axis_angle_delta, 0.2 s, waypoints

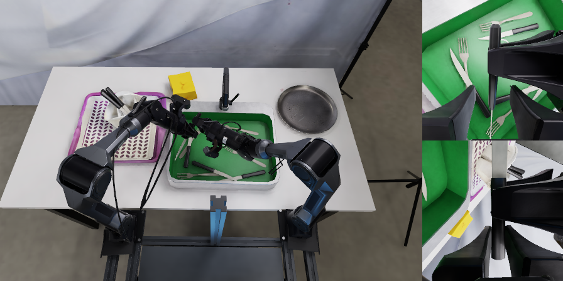R 330 43 179, 62 74 -25, -21 47 86, 16. L 302 73 165, 19 -45 -87, -63 -74 25, 42. Camera -170 3 974, 47 -1 -88, -2 -100 0

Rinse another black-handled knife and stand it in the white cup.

right position: 0.0 0.0 0.0; rotation: -0.19 0.88 -0.43 0.7; gripper: 0.0
left position: 0.2 -0.2 -0.5; rotation: -0.63 0.22 0.74 0.4; gripper: 4.2
